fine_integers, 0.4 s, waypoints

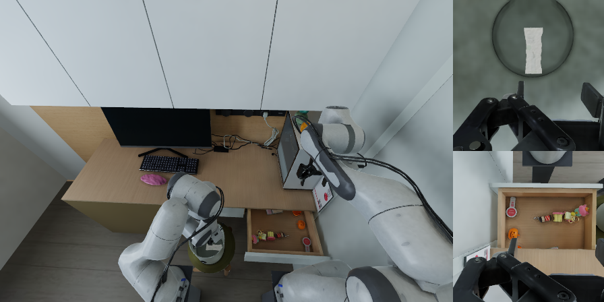R 338 -339 421, -32 0 -95, 0 100 0, 87. L 273 135 -164, 0 1 -100, 100 -5 0, 68. Camera -79 2 1111, 66 5 -75, 5 -100 -2
33757,-33931,42072,-15,-28188,21,8733,27292,13503,-16402,-22662,-21654,-125,6751

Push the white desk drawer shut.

33769,-33937,42080,-17,-28189,7,8733,26868,14006,-6684,-22770,-21594,-64,6784
